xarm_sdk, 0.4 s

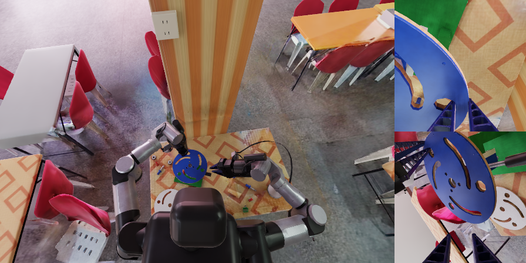R 326 -97 346, 23 72 -65, -47 -50 -72, 24. L 479 53 251, 4 -19 -98, 98 19 1, 16. Camera 37 -32 1314, 48 2 -88, 0 -100 -2
right.set_servo_cartesian([325.6, -96.7, 345.7, -132.0, 13.1, -29.1])
right.set_gripper_position(199)
left.set_servo_cartesian([478.8, 53.0, 251.5, 179.6, 11.4, 101.1])
left.set_gripper_position(128)

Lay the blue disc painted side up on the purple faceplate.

right.set_gripper_position(196)
left.set_servo_cartesian([478.4, 53.0, 244.5, 179.7, 11.4, 101.0])
left.set_gripper_position(0)
